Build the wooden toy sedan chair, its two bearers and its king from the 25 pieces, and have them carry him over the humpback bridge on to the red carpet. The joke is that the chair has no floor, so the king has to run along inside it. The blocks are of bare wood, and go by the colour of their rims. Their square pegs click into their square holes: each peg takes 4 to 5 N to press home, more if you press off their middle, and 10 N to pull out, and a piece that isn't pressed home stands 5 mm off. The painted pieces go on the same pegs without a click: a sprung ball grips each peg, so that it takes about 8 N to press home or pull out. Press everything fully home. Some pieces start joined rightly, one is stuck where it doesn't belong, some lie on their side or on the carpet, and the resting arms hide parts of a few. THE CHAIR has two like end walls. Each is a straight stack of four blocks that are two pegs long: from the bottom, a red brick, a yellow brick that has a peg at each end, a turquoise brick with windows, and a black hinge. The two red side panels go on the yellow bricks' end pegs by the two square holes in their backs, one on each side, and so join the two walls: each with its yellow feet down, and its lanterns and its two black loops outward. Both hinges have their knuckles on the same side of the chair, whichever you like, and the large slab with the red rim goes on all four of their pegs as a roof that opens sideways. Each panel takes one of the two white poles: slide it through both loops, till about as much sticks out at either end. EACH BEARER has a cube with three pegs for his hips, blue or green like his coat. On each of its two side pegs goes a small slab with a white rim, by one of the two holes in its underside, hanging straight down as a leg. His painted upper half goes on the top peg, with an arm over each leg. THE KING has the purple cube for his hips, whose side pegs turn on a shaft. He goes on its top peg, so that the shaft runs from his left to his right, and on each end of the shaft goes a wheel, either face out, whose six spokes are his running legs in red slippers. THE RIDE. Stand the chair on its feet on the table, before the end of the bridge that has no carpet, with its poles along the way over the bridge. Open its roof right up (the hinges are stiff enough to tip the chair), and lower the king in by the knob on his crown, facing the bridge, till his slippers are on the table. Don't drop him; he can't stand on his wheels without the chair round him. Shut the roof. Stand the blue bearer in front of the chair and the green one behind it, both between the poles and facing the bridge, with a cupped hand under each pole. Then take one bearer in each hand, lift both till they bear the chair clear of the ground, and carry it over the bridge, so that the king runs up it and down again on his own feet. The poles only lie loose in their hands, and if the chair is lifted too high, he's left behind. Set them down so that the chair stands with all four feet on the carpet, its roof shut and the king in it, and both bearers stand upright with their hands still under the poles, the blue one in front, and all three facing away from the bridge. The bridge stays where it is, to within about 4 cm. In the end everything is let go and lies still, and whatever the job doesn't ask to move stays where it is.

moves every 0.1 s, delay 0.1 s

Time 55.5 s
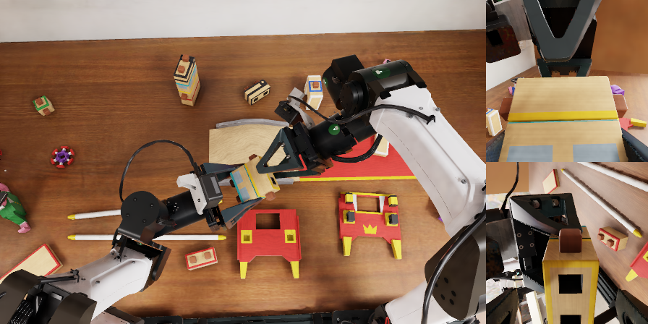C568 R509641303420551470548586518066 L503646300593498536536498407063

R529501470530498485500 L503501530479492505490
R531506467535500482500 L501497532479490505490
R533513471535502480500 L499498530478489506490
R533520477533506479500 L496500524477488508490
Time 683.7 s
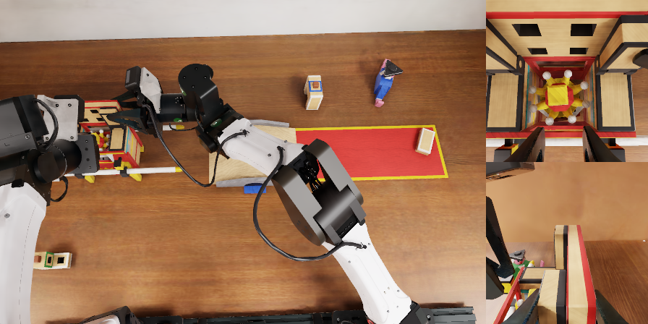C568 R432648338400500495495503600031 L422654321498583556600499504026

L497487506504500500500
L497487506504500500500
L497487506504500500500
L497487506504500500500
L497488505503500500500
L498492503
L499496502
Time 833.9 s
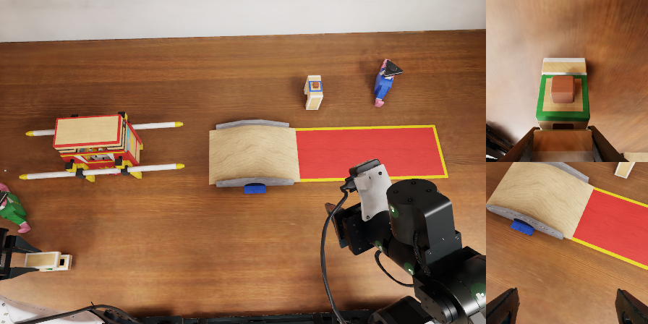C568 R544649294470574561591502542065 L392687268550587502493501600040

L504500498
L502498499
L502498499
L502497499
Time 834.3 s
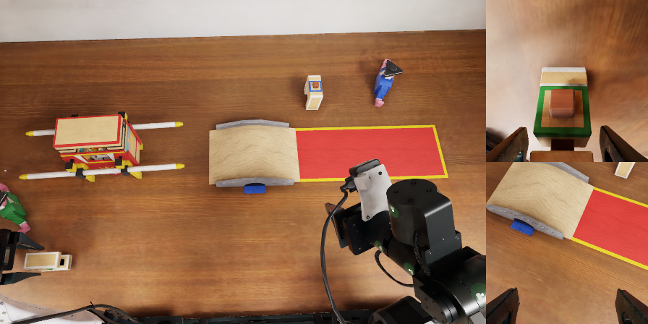C568 R544649294470574561591502542065 L392688268550587502493502600049

L502497499
L502497499
L502497499
L502497499
L502497499
L502497499
L501498500
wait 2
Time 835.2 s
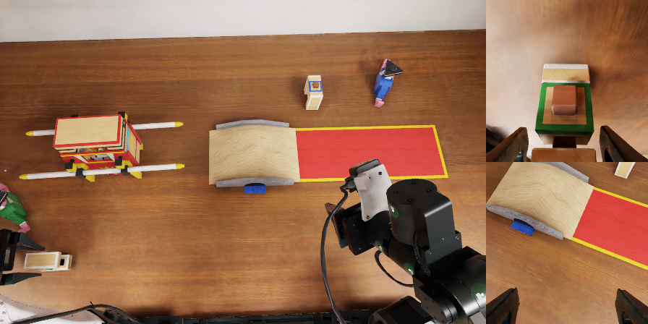C568 R544649294470574561591502542065 L393688267551586502493502600049

hold
L499495500501501501500
L499492500
L498489500501501503500
L496486500502501505500
L494487501502501505500
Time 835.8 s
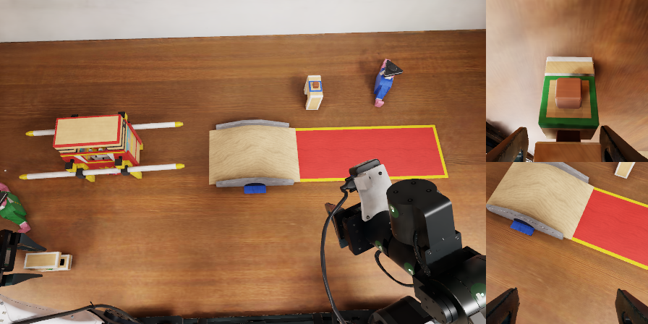C568 R544649294470574561591502542065 L394687267553585501494503600049

L494489501502501505500
L493491501502501505500
L493492501502501505500
L493492501502500505500
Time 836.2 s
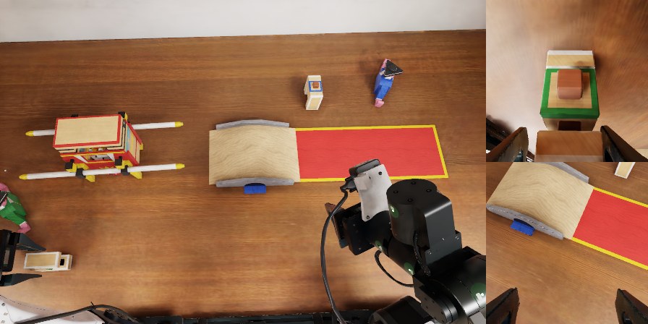C568 R544649294470574561591502542065 L394686267552585501494503600049

L493492501502500505500
L493492501502500505500
L493492501502500505500
L493492501502500505500
L493492501502500505500
L494493501501500504500
L496496501
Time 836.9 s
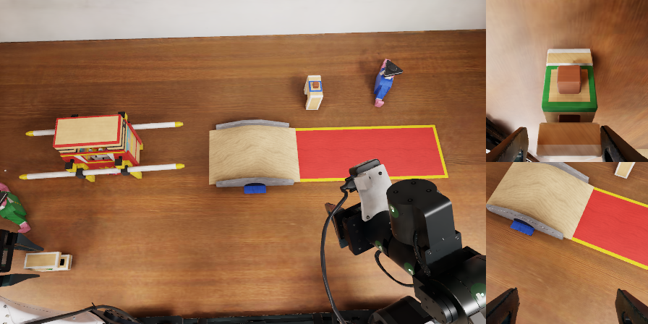C568 R544649294470574561591502542065 L394684267551586502494501600049

L496498501
L497499501
L497499501
L497499501
L497499501
L497499501
L497499501
L497499501
L498499501
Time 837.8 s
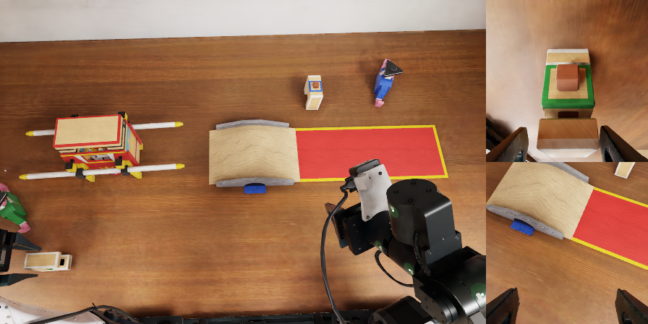C568 R544649294470574561591502542065 L393684267550587502494501600049

hold
hold
hold
L500500500500500500460
L500500500500500500460
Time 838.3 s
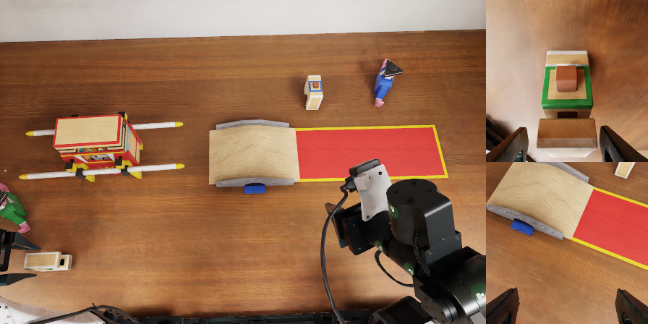C568 R544649294470574561591502542065 L393684267549587502494501600039

L500500500500500500470
L500500500500500500470
L500500500500500500470
hold
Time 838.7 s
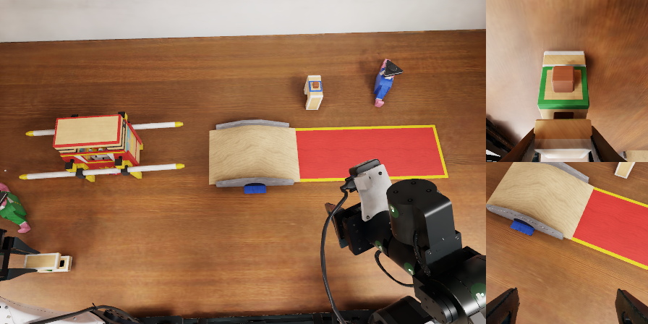C568 R544649294470574561591502542065 L392684267549587502494501600031

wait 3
L499507499500501501490
L498513499
L498515498499501501490
L499517497498501500490
L498520496497502501490
L497523495497502501490
L497523495497502501490
L497522495497502501490
L497522495497502501490
L499517496497501500490
L501513498498501499490
L501511498
L502510498499501499490
L501510499
L501510499
L501510499
L501510499
L501510499
L502510498
L502510498
L502509498
L502509498
L502509498
L502509498
L502509498
L502509498
L501510498
L501512498
L500515497498501500490
L499518496497501500490
L498518496497501501490
L497517496497502501490
L499517495497501500490
L499517494496501500490
L500517495497501500490
L501517496497501499490
L500517497498501500490
L499517498499502500490
L497521496497502501490
L496526494496502501490
L496526493496502501490
L496525494496502501490
L497525494496502501490
L499519495497502500490
L501513497498501499490
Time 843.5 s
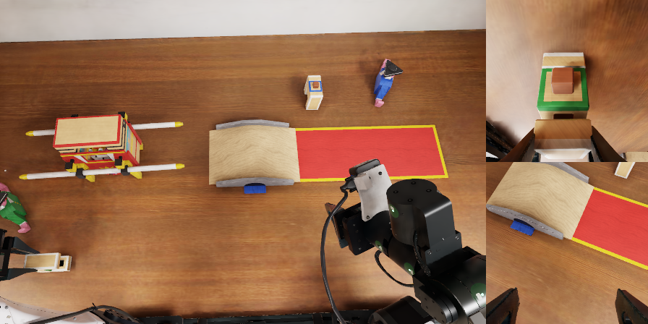C568 R544649294470574561591502542065 L392684267548588503494500600031

L502511497
L503508498499500499490
L502509498
L502509498
L502509498
L502509498
L502509498
L502509498
L502509498
L502509498
L502509498
L502509498
L502509498
L502509498
L502509498
L501510498
L501512497498501499490
L499516496497501500490
L498520496497502501490
L497519495497502501490
L496519495497502501490
L498519494496501501490
L499519493495501500490
L500519494496501500490
L500519496497502499490
L499519496498502500490
L498519497
L496524495496502501490
L494530493495503502490
L495530492495503502490
L495529492495503502490
L495529492495503501490
L498522494496502500490
L501514496497501499490
L502511497498501498490
L502508498
L502508498
L502509498
L501509498
L502509498
L501508498
L501509498
L501509498
L501509497
L501509497
L501509498
L502509498
L501509498
L501509497
L501510497
L500512497
L499516496497501500490
L498519495497501500490
L497519495497502500490
L496519495497502501490
L498519494496502500490
L499519493495501500490
L500519495496501499490
L501518496497501499490
L499518497498502499490
L498518497
L495526494496502501490
L493532492494503502490
L494532492494503502490
L494532491494503502490
L494532491494503502490
L497523493495502500490
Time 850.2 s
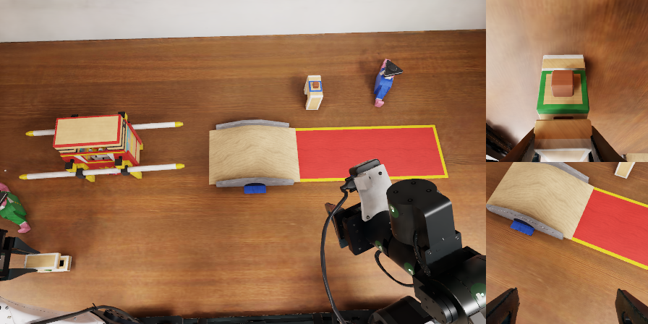C568 R544649294470574561591502542065 L392685267547588503494500600031

L502511495497501498490
L504506497497500497490
L505502498498500497490
L504503498498500497490
L504503498498500497490
L504503498498500497490
L504503498498500497490
L503503498498500497490
L503503498498500497490
L503503498498500497490
L504503498498500497490
L504503498498500497490
L503503498
L503503498
L502503498
L502503498
L502502498
L502501498
L502501499
L502502499
L502502499
L502502498
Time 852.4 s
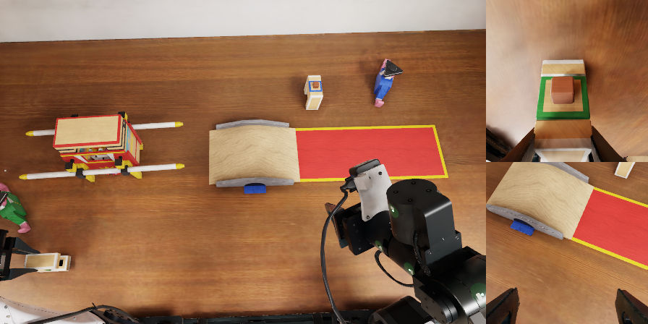C568 R544649294470574561591502542065 L392686267547588503495500600031

L502501498
L502502498
L502502499
L502502499
L502501498
L502501498
L502502498
L502502499
L502501499
L505488499494502501490
L507475499490504504490
L511473498481507513490
L510474500476509524490
L509478499475508533490
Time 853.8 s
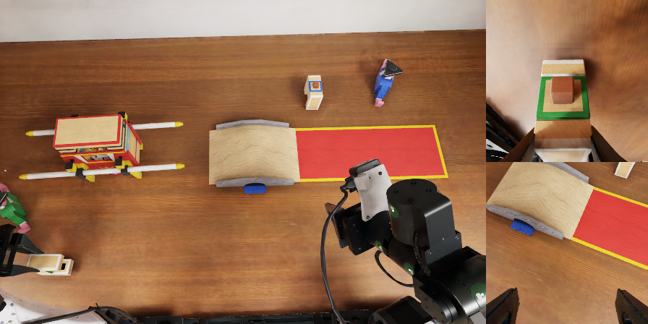C568 R544649294470574561591502542065 L394682268543590487502513599031

L508485494475506538490
L504491492479504542490
L500490493483503545490
L497487497490502547490
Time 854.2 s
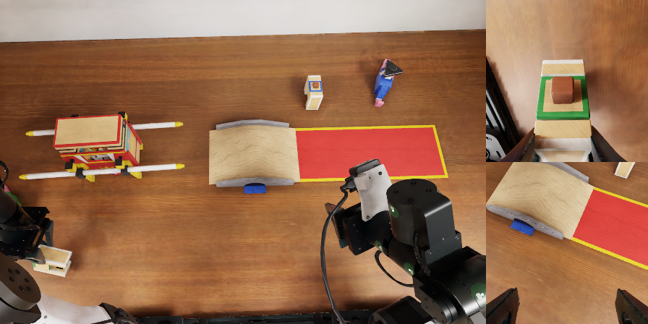C568 R544649294470574561591502542065 L399680271505593463507537593031

L495484501496502549490
L495481504503502550490
L496479506508503550490
L497476509515504548490
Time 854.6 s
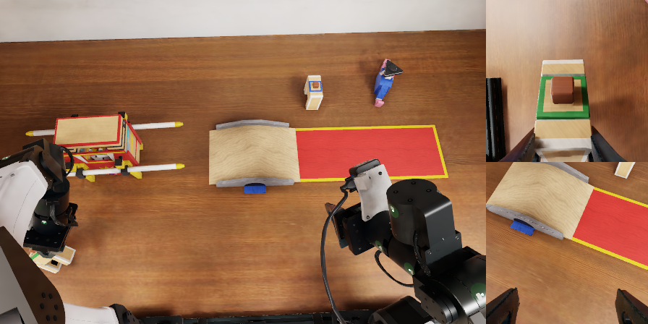C568 R544649294470574561591502542065 L401678274460583461498542591031

L499473511520505546490
L501471511525506543490
L504471512528506540490
L502488507523504530490
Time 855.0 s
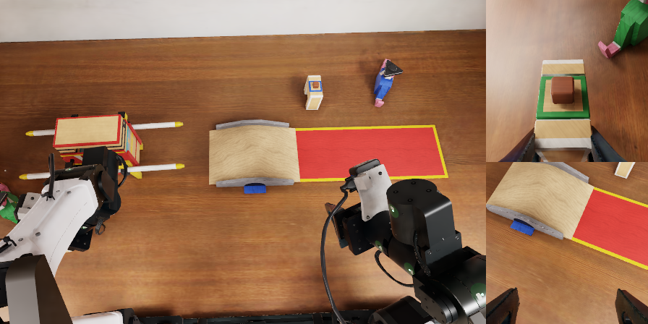C568 R544649294470574561591502542065 L404675279425564482494521598031

L500505503517502522490
L497514497509500514490
L497518493502500508490
L498511493500500505490
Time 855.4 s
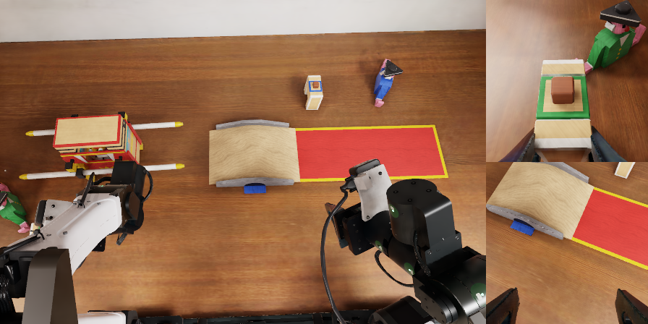C568 R544649294470574561591502542065 L405678282413549495495501600031

L499506493499500504490
L499501494499500504490
L499499495499501503490
L499497496
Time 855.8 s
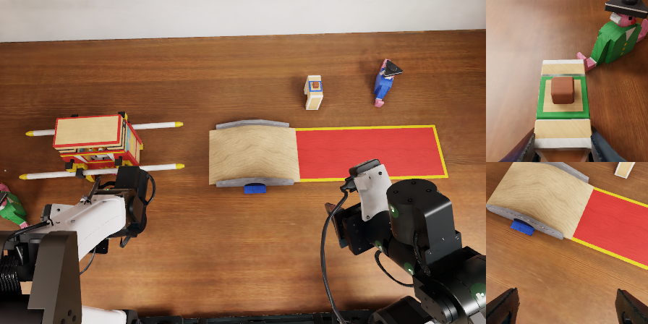C568 R544649294470574561591502542065 L405681282412548494494501600031

L499497495
L499497495
L499497495
L499496496
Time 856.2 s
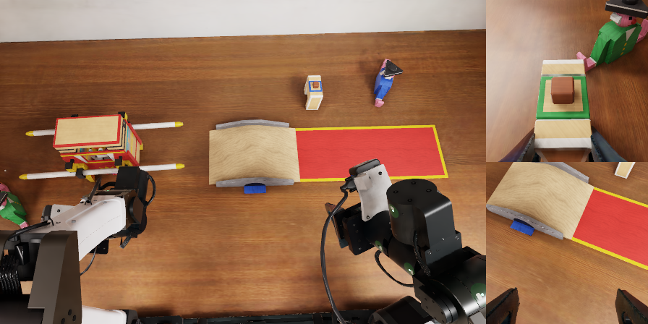C568 R544649294470574561591502542065 L405682282412548495494500600031

L499496496
L499496496
L499496496
L499496496
L499496496
L499497496
L500497498
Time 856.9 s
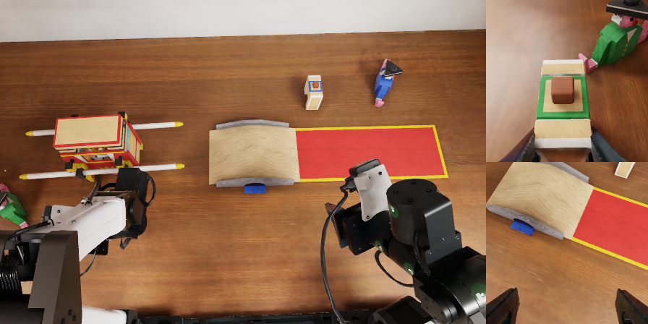C568 R544649294470574561591502542065 L405682281412547494494501600031

L500497499
L500497500
L500497500
L500498500
L500498500
L500498500
L500497500
L500497500
L500498500
L500498500
L500498500
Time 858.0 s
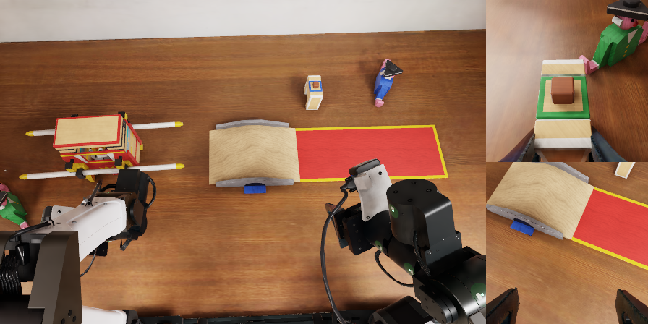C568 R544649294470574561591502542065 L405681281411546494495502600031

L501498500
L500498500
L501503501502500499490
L501507501502500497490
L501509500502500496490
L501509499500500496490
L501510498499500496490
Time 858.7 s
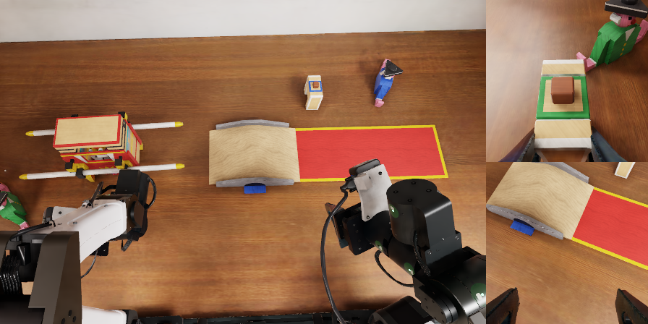C568 R544649294470574561591502542065 L405683281412547496495499600031

L502511498500500497490
L502511498499500497490
L501512497498499497490
L501512497498499497490
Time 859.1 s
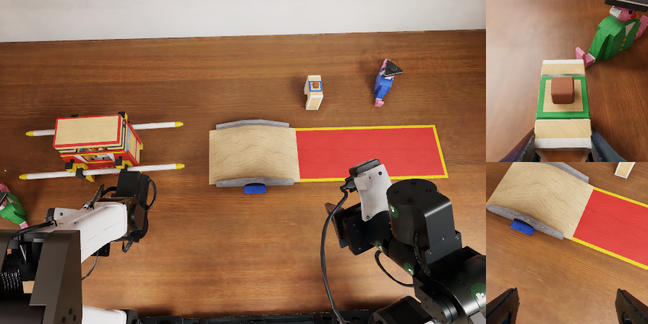C568 R544649294470574561591502542065 L405684281412547497496498600031

L501510497498499497490
L501508497498499497490
L501507498
L501507498
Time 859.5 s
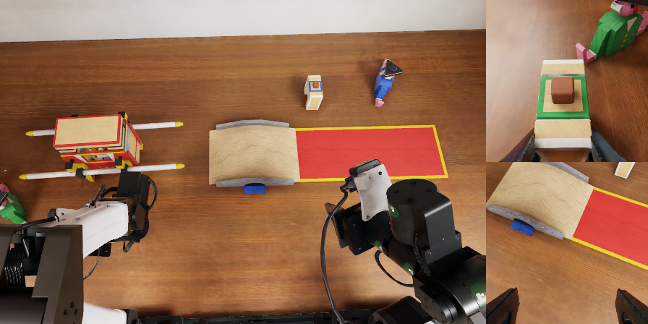C568 R544649294470574561591502542065 L405685281412548497496499600031

L501506498
L501506498
L501506498
L501506498
L501505498
L501505498
L500505499
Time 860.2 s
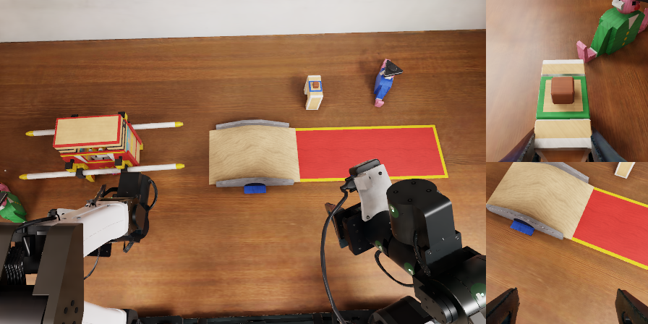C568 R544649294470574561591502542065 L405686281413548497496499600031

L500504499
L500504499
L500503498
L500503498
L500503498
L500503498
L500503498
L500503499
L500502499
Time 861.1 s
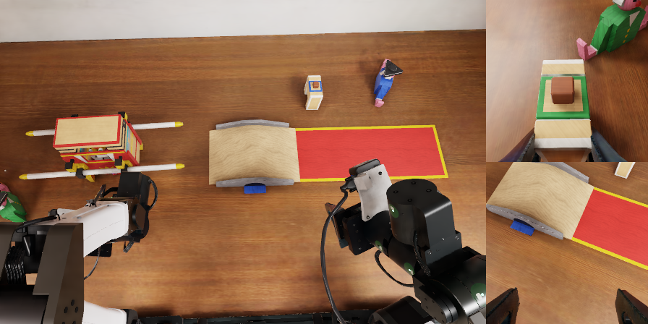C568 R544649294470574561591502542065 L405686281413549497496499600031

L500502499
L500502499
L500502499
L500502499
L500502499
L500502499
L500502499
L500502499
L500502500
L500502500
L500502500500500499520
L500502500500500499520
L500502499500500499517
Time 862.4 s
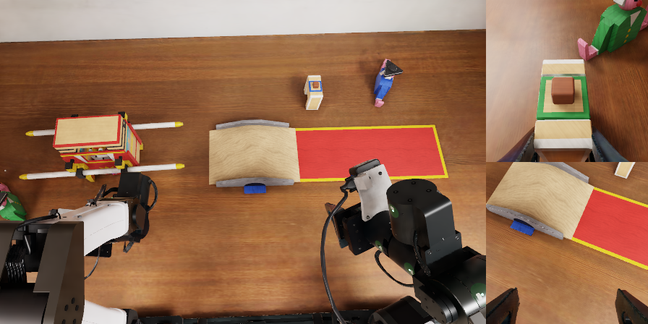C568 R544649294470574561591502542065 L405687281413549496496500600040

hold
hold
hold
L500498501
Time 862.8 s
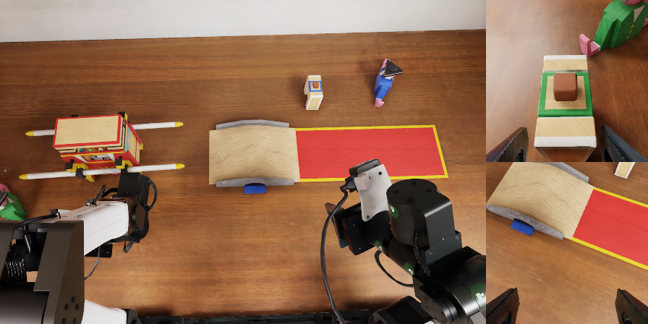C568 R544649294470574561591502542065 L405687281414550496495500600049

L500498501
L500498501
L499498501
L499498501
L500498501
L500498501
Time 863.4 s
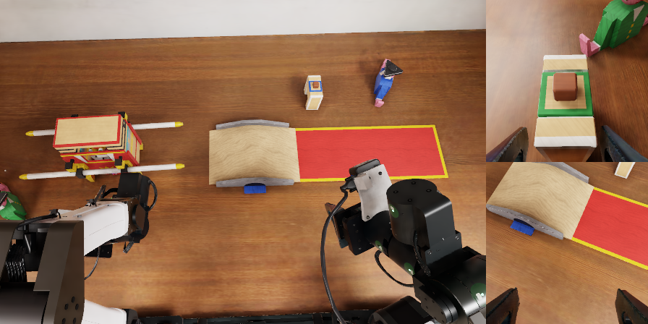C568 R544649294470574561591502542065 L405687281414550496496500600049

L499498501
L499498501
L500498501
L500498501
L499498501
L500498501
L507495502
L514492503499500499500
L524486508497500497500
L531482517498500495500
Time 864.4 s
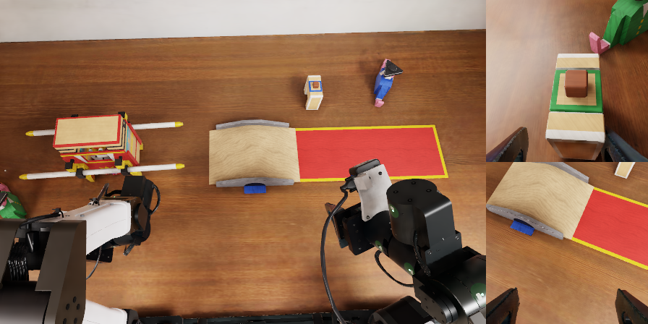C568 R544649294470574561591502542065 L407686278414550492496510599049

L533476521496499493500
L533472521493497492500
L524457527499496492500
L517446531505496493500
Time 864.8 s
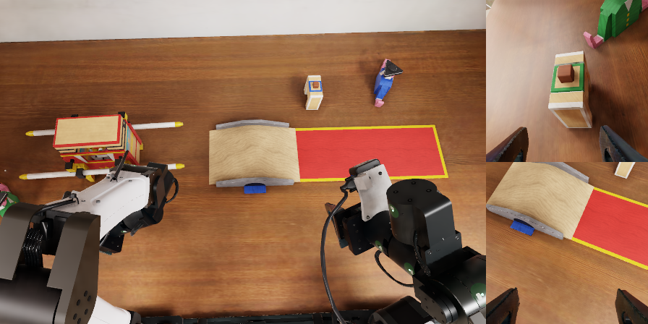C568 R544649294470574561591502542065 L416676282416552484498526596049

L499452522508494486500
L484462511510492478500
L476480499505496472500
L479494498502503468500
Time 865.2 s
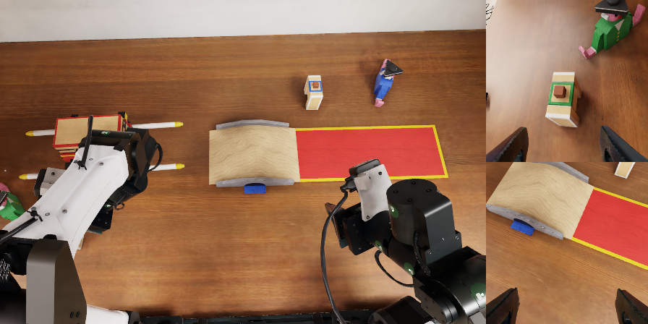C568 R544649294470574561591502542065 L413663286426564480492521597049

L484503500500512468500
L487506501501518469500
L487505504505524473500
L487505504507528476500
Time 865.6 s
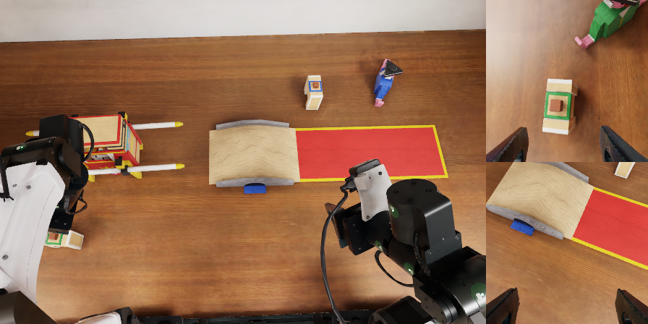C568 R544649294470574561591502542065 L403664286448584486499515599049

L486502505509532481500
L484499507511534486500
L482494508513537493500
L480491509515539499500
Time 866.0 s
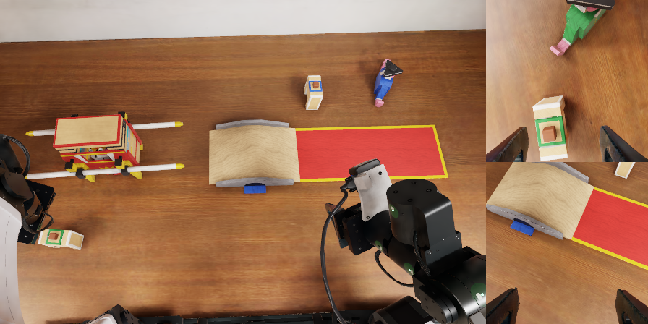C568 R544649294470574561591502542065 L394665286461592508522501597049

L478488507515541507500
L477486505514541512500
L477492502512541519500
L476497500510540524500
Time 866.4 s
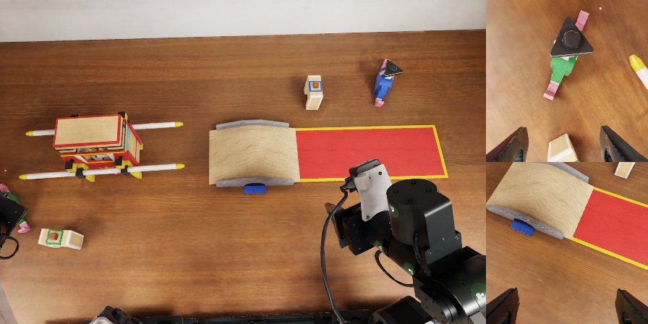C568 R544649294470574561591502542065 L381663285459585534551490585049

L488519501506533520500
L498536504503527515500
L505544511501519507500
L505546514500512501500
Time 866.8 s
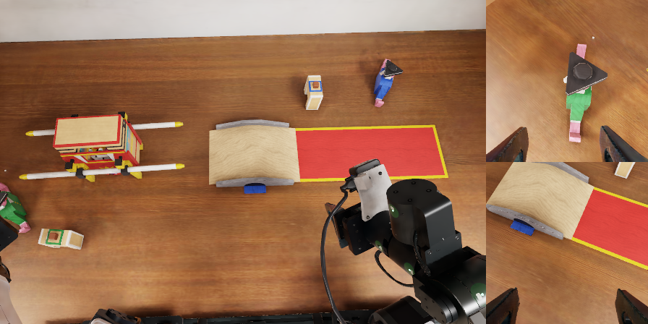C568 R544649294470574561591502542065 L373670284452571552573500568049

L502533516501507499500
L500523517501505498500
L501512516501504499500
L501505514502504499500
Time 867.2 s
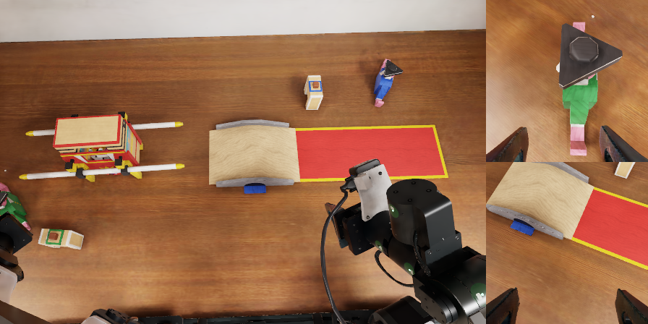C568 R544649294470574561591502542065 L372682287455572553576500565049

L501498511502503500500
L501496510502502501500
L500494510503502501500
L500494509503502501500
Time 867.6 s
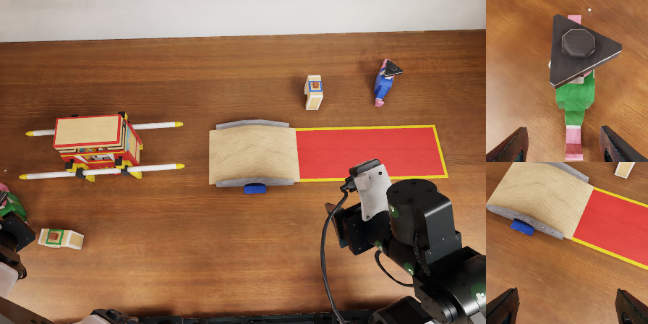C568 R544649294470574561591502542065 L372684288456573553577500564049

L501495508502502501500
L501495508502502501500
L501495508502502500500
L501495508502502500500
L501495508502502501500
L501495508502502501500
L501495508502502500500
L501495508502502500500
L501495508502502501500
L501495508502502501500
L501493511503503501500
L501491513504503501500
L500491513504503501500
L500491512504503501500
L500493509503502501500
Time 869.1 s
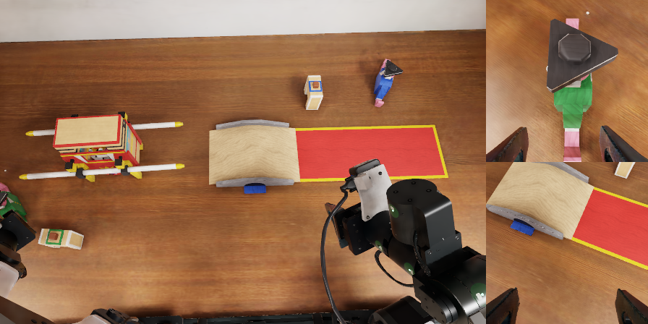C568 R544649294470574561591502542065 L372684288456572553577500563049

L500496506502502500500
L501496506
L501495507
L501495508
L501495507
L501495507
L501495507
L501495508
L501495508
L501495507
L500495506
L500495506
L501495507
L501495507
L500495506
L500495506
L501495507
L501495507
L500495506
L500495506
L501495507
L501495507
L497501514502502500500
L493505520503503500500
L493504520503503500500
L490499520504502501500
L488495521504501503500
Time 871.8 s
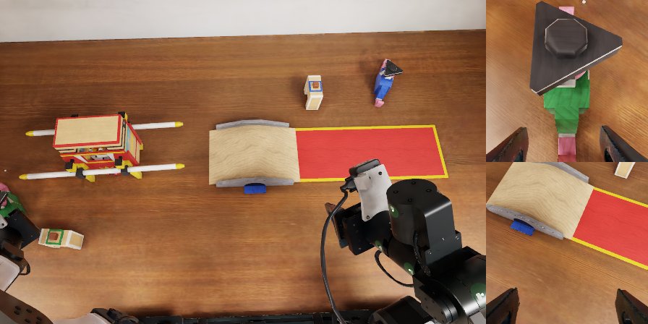C568 R544649294470574561591502542065 L371688290458574553578499562049

L489497521504501502500
L491497518503501502500
L490496516503500502500
L489495515503500502500
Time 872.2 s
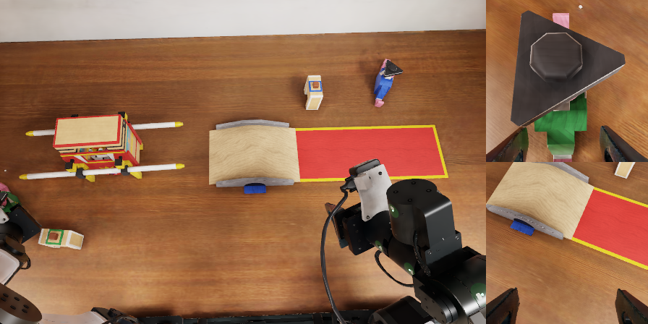C568 R544649294470574561591502542065 L370691293459573555579499561049

L489495515503500502500
L490494514503500502500
L491493513503500503500
L491493513503500503500
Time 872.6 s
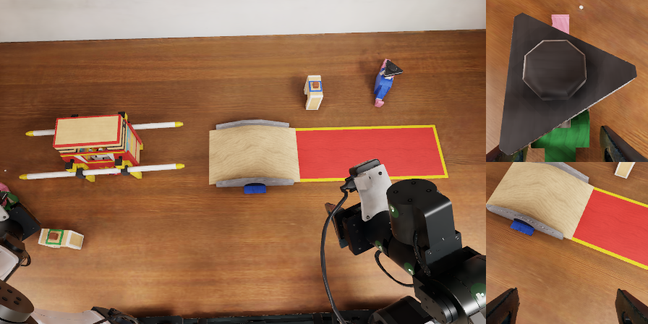C568 R544649294470574561591502542065 L369692295459573555579499561049

L492493512503500502500
L493492511503500502500
L493490511503500502500
L492490511503500502500
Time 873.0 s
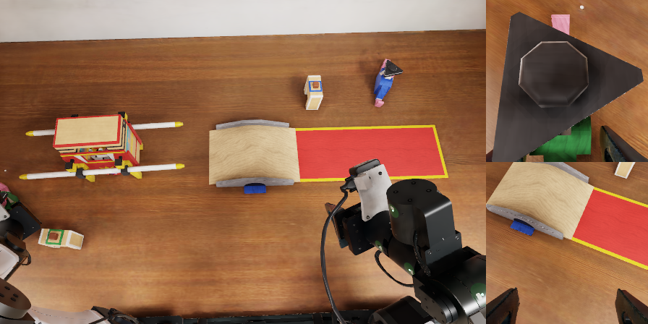C568 R544649294470574561591502542065 L368693295459573555579499561049

L493490511503500502500
L494491511503500502500
L494491510502500502500
L494491510502500502500
L494491510502500502500
L494491510503501502500
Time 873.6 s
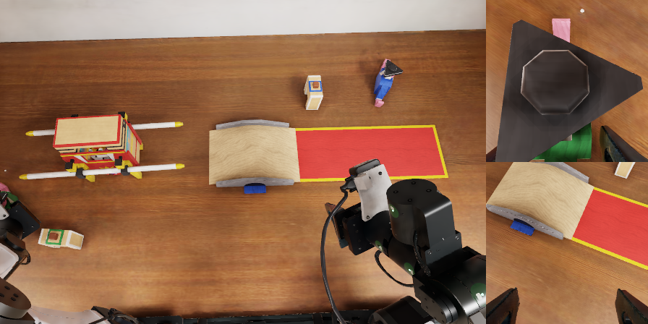C568 R544649294470574561591502542065 L368693296458573555579499561049

L494491510503501502500
L494491510503501502500
L494492509502501502500
L494491509502501502500
L494491510503500502500
L494491510503500502500
L492489512503500503500
L489487514504500503500
L489487514504500503500
L491488512503500503500
L496492508502501502500
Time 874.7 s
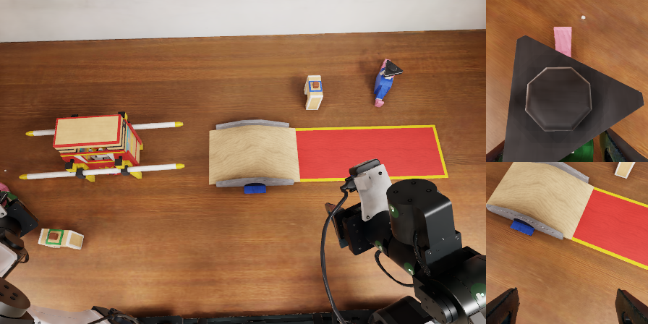C568 R544649294470574561591502542065 L367692297458572555579499561049

L498495506502501501500
L498495506
L498495506
L499495506
L499495506
L498495506
L499495506
L499495506
L499495506
L499495506
L499495506
L499495506
L498495505
L498496504
L498496503
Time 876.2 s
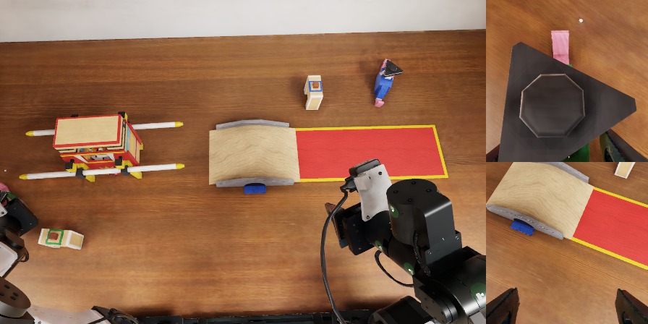C568 R544649294470574561591502542065 L367692297458571556579499561049

L498496503
L498496503
L498497503
L498497503
L498497503
L498497503
L498497503
L499497502
L499498501
L499498501
L499498501
L499498501
L499498501
L499498501
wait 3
L499499500500500500460
L500500500500500500460
